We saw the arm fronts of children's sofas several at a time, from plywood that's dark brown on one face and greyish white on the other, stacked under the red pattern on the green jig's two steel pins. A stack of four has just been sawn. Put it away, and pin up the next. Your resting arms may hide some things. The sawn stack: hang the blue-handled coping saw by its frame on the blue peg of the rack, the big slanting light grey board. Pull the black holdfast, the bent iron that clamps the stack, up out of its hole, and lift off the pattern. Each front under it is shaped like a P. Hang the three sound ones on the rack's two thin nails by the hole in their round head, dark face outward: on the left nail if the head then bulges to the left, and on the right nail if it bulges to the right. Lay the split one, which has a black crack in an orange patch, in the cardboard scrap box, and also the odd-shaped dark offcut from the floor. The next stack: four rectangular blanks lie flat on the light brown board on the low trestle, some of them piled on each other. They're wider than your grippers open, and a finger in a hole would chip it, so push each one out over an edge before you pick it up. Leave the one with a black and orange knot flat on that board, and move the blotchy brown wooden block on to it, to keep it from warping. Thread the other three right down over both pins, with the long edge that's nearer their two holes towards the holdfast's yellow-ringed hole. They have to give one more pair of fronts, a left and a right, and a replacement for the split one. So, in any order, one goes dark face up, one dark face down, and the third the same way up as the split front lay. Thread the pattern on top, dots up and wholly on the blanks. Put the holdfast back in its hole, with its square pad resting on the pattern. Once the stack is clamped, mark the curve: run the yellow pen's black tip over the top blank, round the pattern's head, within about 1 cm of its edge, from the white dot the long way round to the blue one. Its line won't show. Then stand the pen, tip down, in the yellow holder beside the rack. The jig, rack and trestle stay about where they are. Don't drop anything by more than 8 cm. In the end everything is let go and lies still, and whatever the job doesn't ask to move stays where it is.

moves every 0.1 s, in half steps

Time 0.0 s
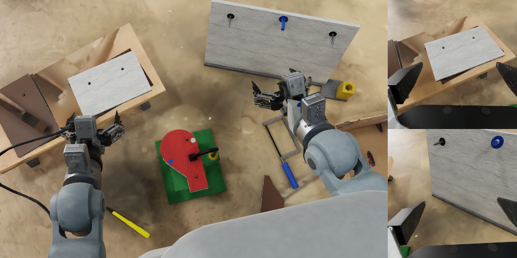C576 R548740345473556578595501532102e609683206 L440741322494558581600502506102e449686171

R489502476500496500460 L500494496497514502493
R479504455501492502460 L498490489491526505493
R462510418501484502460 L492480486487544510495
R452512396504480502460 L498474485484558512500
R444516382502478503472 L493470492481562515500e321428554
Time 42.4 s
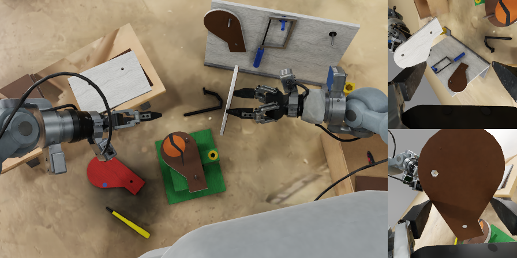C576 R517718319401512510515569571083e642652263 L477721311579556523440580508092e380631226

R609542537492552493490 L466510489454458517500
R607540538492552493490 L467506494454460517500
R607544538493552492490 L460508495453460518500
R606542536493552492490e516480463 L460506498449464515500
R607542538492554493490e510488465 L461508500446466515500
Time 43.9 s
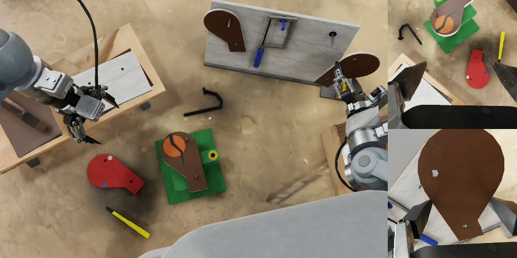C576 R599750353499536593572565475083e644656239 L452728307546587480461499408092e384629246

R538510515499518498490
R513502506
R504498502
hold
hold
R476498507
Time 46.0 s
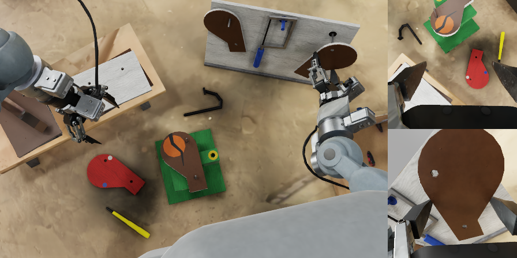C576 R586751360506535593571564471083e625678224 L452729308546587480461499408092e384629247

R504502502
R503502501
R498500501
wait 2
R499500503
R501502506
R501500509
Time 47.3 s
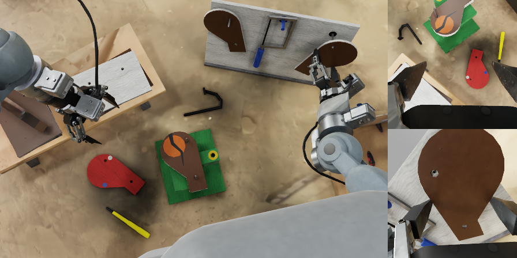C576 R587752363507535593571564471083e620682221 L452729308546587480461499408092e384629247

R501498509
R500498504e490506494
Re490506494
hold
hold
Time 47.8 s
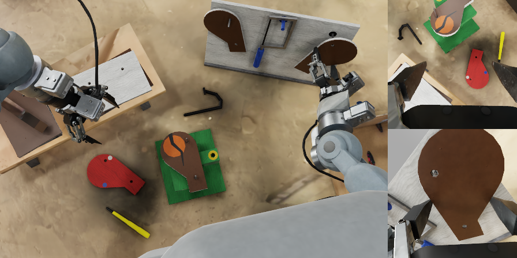C576 R587752364507535593571564471083e619683222 L452729308546587480461499408092e384629247

hold
R504502511
R507506524
R506506531
R506506531
R504504519
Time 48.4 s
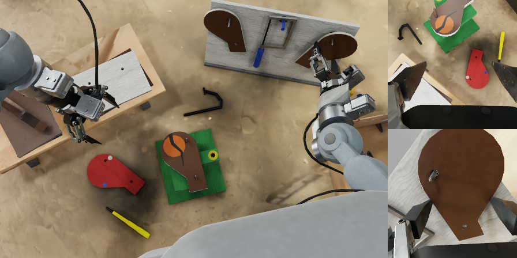C576 R589753369507535593571564471083e618684225 L452729308546587480461499408092e384629247

R502500508
R499498503501500502518
R499498503501500502518
R501500502500500500516
R501502502500500500506
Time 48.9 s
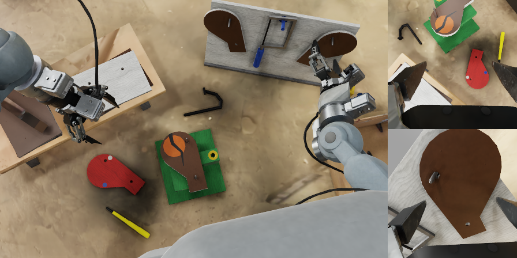C576 R589753369506535593571564471099e618684225 L452729308546587480461499408092e384629247

hold
hold
hold
R498490476
R496482454
R488478424496498500493e517472437
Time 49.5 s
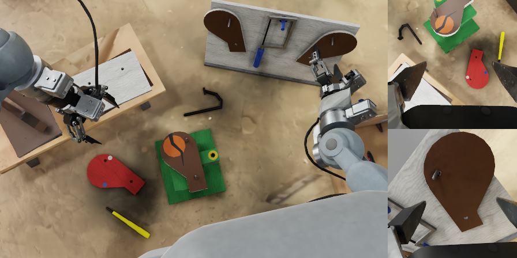C576 R588751363506535593571564471099e620681221 L452729308546587480461499408092e384629247

R481472410491494501493e524460429
R453478398474484508495
R430484395460474511500
R416478398456470511500
R413482396453468511500
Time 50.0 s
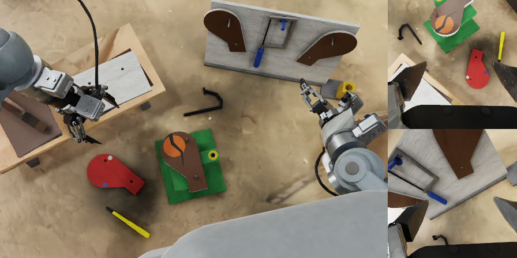C576 R576749339490559580571560464094e631667211 L452729308546587480461499408092e384629247

R404486405451464507500
R398490415451460503500e525486543
R386490438454456496500e499532574
R382494455453456490500
R376498472461452483500
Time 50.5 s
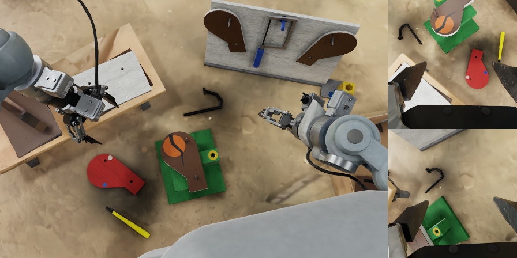C576 R547750315470590530586540469094e633669229 L452729308546587480461499408092e384629247

R371502480467448482500
R374506469482444480500
R381506465498442480500e428540624
R387510440511442480500e444520595
R396508435526440481500
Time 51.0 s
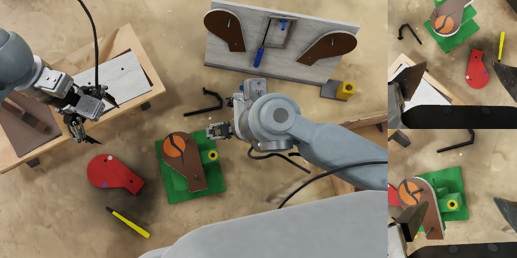C576 R517752305479597513597519514094e615684257 L452729308546587480461499408092e384629247

R394506420530438485500
R399504420534440487500e444520539
R424504431526452490500e458506547
R445502448520464491500
R474502478511482496500
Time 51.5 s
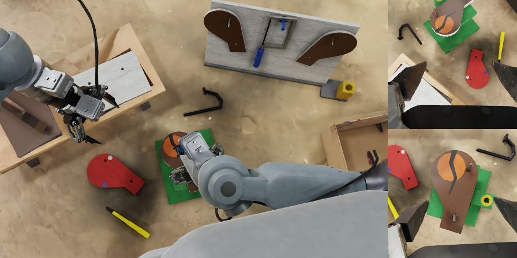C576 R497752291480594528584502555094e603689265 L452729308546587480461499408092e384629247

R491504489e495498515
R504502502e501494513
R504502502
R503502498
R504502500
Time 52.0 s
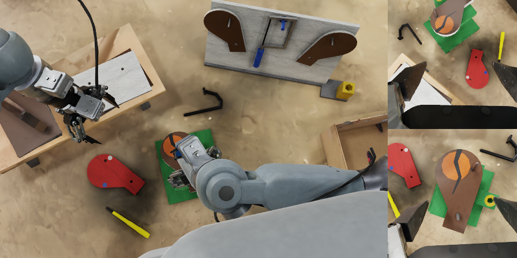C576 R497753290480594528583501556094e602688266 L452729308546587480461499408092e384629247

hold
hold
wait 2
R498522504
R493544508
R497560511501502497500e489492534
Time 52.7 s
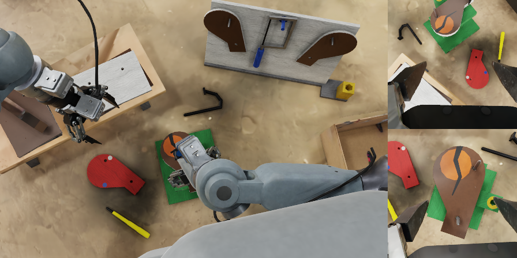C576 R496758291479594528583502555094e602688267 L452729308546587480461499408092e384629247

R494562510e487488542
R496548509
R500536504
R498518501e494494517
R498506501e496494516
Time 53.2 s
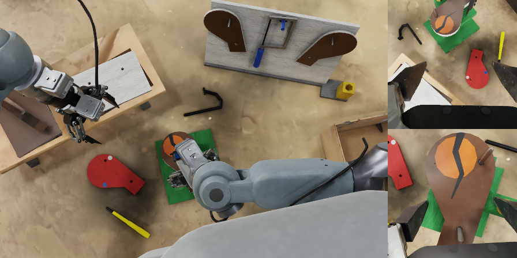C576 R496768291480594528584501555094e600686273 L452729308546587480461499408092e384629247

R499500505500500500460
R499500503500500500460
R499500503500500500460
R498500501500500500460
R499500503500500500460
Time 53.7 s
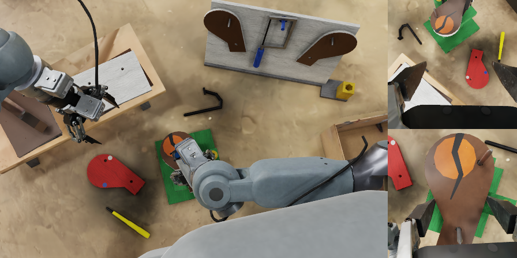C576 R496768292480594528584501555075e600686273 L452729308546587480461499408092e384629247

R498500501500500500460
R498486501
R498472501
R497458502
R498454501e500480537
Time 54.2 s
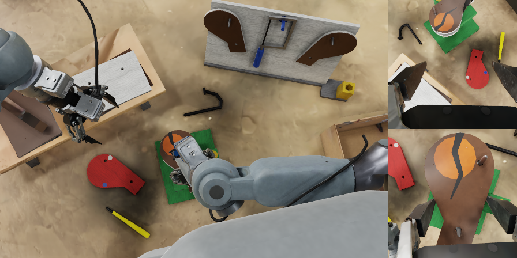C576 R496763292481594528584501555075e600686274 L452729308546587480461499408092e384629247

R498452501e500476544
R498450504
R499452503
R499452503
R501472502e498482529
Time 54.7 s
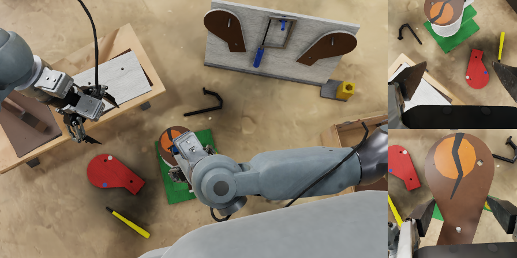C576 R495752292480594528584501555075e600682281 L452729308546587480461499408092e384629247

R501488502e499484526
R504498502
R503500498
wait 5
R515480498 L523512492501508502500
R526462497500504500490 L544524484503516501500
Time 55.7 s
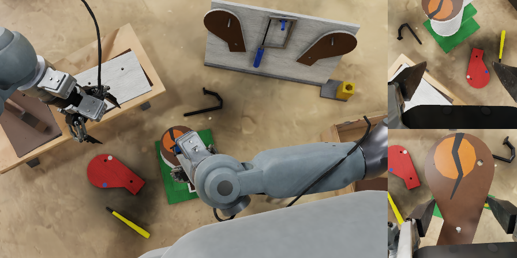C576 R497750291481594528584501555075e601680283 L453729308545587480460499409092e385629247

R568474498501508502490 L582540467504530502500
R604496493500512504490e606442483 L600552457503538505500
R630512485497514502490e623428469 L617554451502540503500
R622508483497512502490 L611556452503540505500
R622510483497514502490 L607556453503540505500
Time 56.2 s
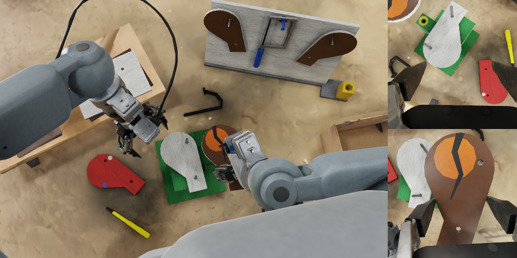C576 R526749291482594530590503544075e627663276 L480743298531590470431500428092e396638264

R624512482497514502490 L609554453504540502500
R626512483498514501490 L584544461502530503500
R626512483498514501490 L562534471502522503500
R625512481497514499490 L525518488501510502500
R627512485499514498490 L506506494
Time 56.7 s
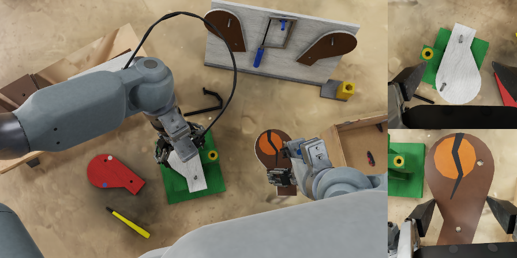C576 R557751288484594531595505532075e648637263 L496751291523591466417500444092e408645275

R627512485500514500490e539394452 L496502500
R632516484499514498490
R634516488500514496490
R633514491501514497490
R634516485501514497490
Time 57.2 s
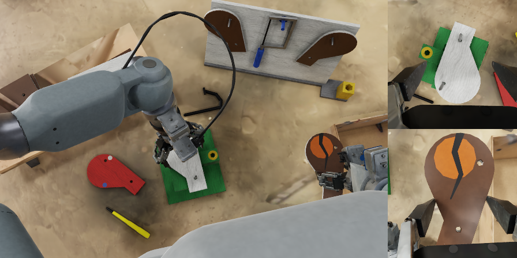C576 R589754285488593534598506519075e653612255 L496751291523591466418500443092e408645275

R639516485500516496490
R636516484499514494490 Le502490508
R636516489500514493490 Le502490508
R635516487499514494490
R637516486499514494490
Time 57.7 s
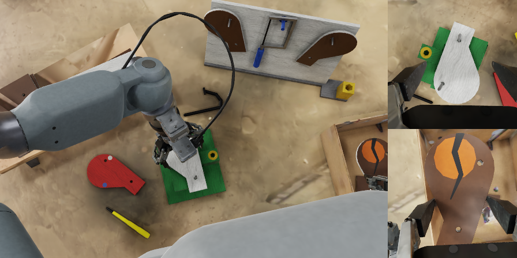C576 R621758282495594535600503506075e653602253 L496752291523591466418499443092e408644276

R617540491500510493490
R591568489499508494490
R542592492
R520602498
R506602499
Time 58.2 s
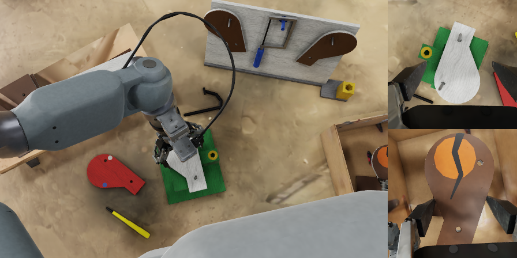C576 R634777281499594535600501501075e653616255 L496752291523591466418500443092e408644276

R510594497
R510570497
R508550498
R508524498e498524489
R505510497e502510487
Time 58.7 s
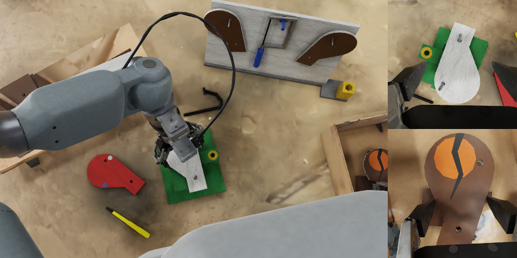C576 R635790281499594535600500501075e652629256 L496752291523591466418500443092e408644276

R502502496
hold
R498502497
R500502496
hold
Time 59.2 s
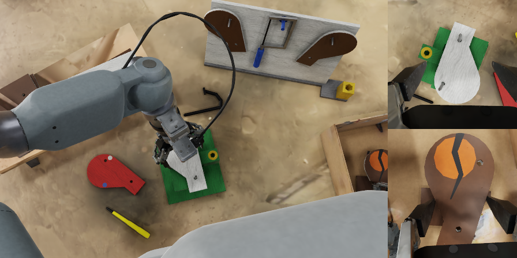C576 R636790281499594535600500501075e652629255 L496752291523591466418500443092e409644276

hold
hold
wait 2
R500500500500500500521 L504518495500500500491
R500500500500500500521 L507536489500500500491
R500500500500500500518 L507554480499500503493
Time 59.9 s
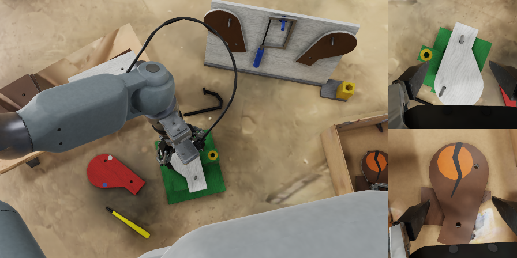C576 R636790281499594534600500501092e652629255 L497756290523591466417500444085e410646276

R500500500500500500506 L509562479
L507554484
L499546491
R500476500 L497536499
R500450500 L497530499
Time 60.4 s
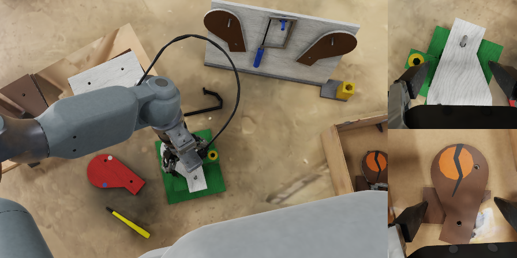C576 R636787281499594534600500501095e652626255 L499767287523591466418499443084e414652276

R503422501 L497516499
R496408500 L496508500
R488402502502498503500 L497502502500500500460
R480404505501496506500 L497502502500500500460
R441416518503486517507 L498502501500500500460
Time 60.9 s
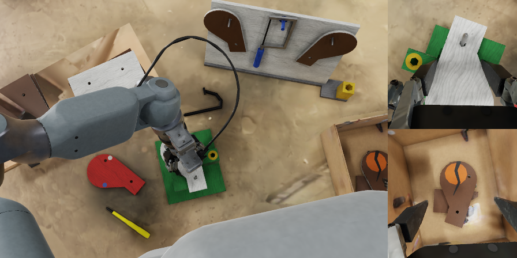C576 R634765281496594535600503504095e653605255 L499768287523591466417499444064e414653276

R404426530504478528507 L498502501500500500460
R384436539506474534505 L498502501500500500460
R385442541508472534500 L498502501500500500460
R385446541508470534500 L498486501
R387448540506470535500 L498470501
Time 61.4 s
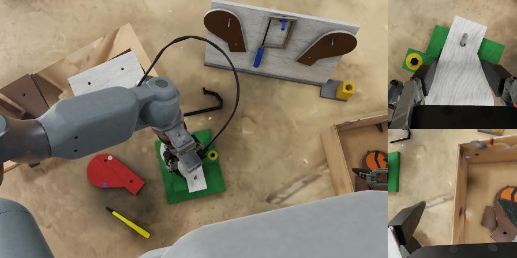C576 R604750289459585533590532530101e652597253 L499767287523591466417499444064e414652276

R387446544508470534500 L498454501
R390446545508472534500 L498450501e482486492
R386446542506472535500 L498448501e481486490
R387448544508470534500 L500450500
R387448544508470534500 L501448502
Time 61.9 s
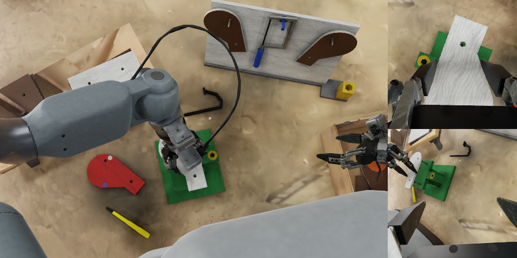C576 R574736298426565520564556554101e653605254 L498755287522591466417499444064e410648275

R388446546508472534500 L501446502
R388446546508472534500 L501466502
R390446545508470534500 L502486499
R390446545509470536500 L501496497
R389446548509472536500
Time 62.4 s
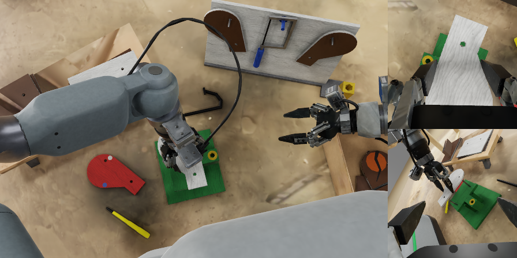C576 R544722306407536499525567570101e651627259 L498750288523591466417499444064e408646275

R389448548508472534500e461628529
R391446547508472534500e446632535
R415458542505480529500
R438470533505486520500
R472486523502494508500 Le501490506
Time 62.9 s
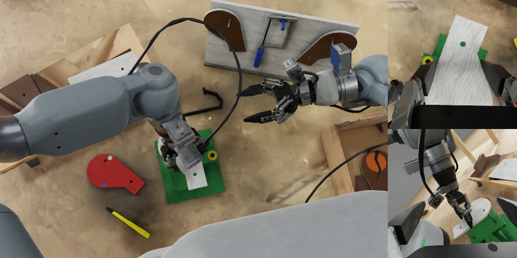C576 R521712314403513481494566575101e640652267 L499750287523591466417499444064e408645275

R493494511 Le501490506
R502500503
hold
hold
hold
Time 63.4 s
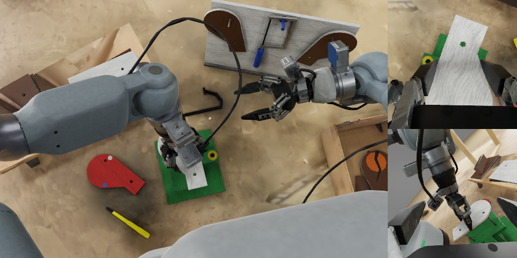C576 R521712314403513481494566575101e640653268 L499750287523591466417499444064e408645275

hold
hold
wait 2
L503492505512506493490
L504486511523510484490
L503472514535518473490
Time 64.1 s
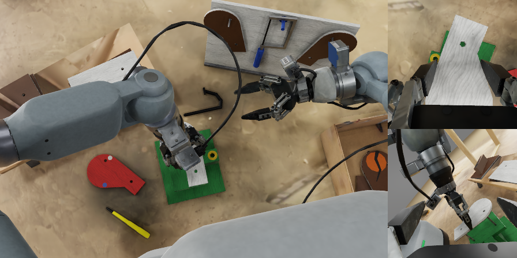C576 R521711314403513481494566575101e640652268 L499748290529593476415513449064e404642271

L505464518546524467490
L508458514548526463490
L511458512545528462490
L509462511544530463490
L508464514544532463490e460500419
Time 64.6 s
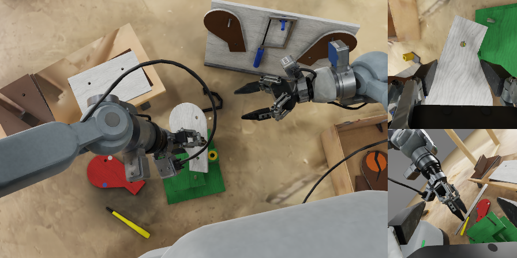C576 R521711314403513481494566575101e640652268 L502738297557582505419558489063e389638253

L505466513541534463490e472504431
L504464519539534464490
L497468527538534466490
L495470528538536466490
L494472529537538467490
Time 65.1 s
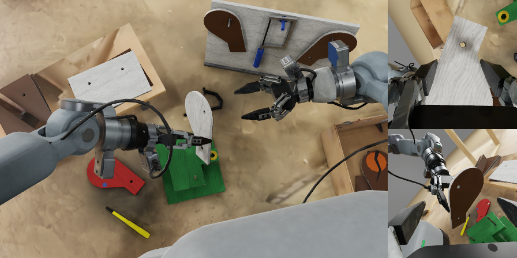C576 R521711314403513481494566575101e640652268 L506727300584554505449577539063e387639245

L496472533535540468490
L497472534536542470490
L496474537537544472490
L493484532528534480490
L493490527520524486490
